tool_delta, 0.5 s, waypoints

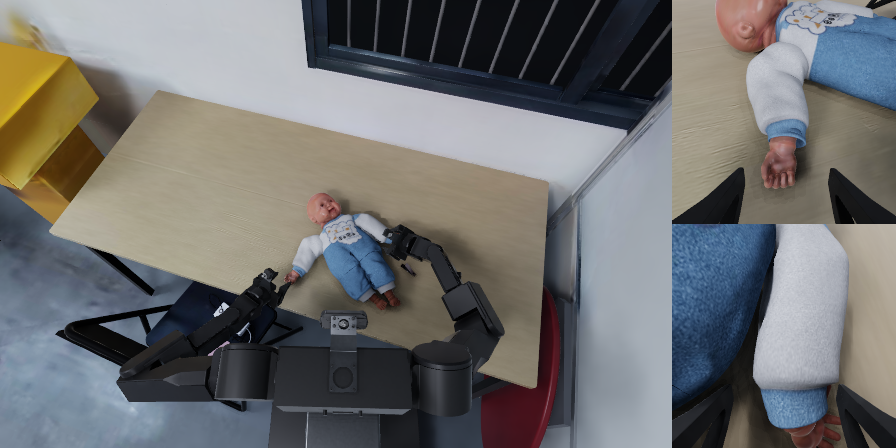R 169 1278 668, -52 65 56, 45 -34 82, 69. L -203 1226 494, 52 47 71, 81 0 -59, 55. Camera 1321, -2 87 50, 100 2 0

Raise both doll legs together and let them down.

R521489409499501504500 L525594514473491558501
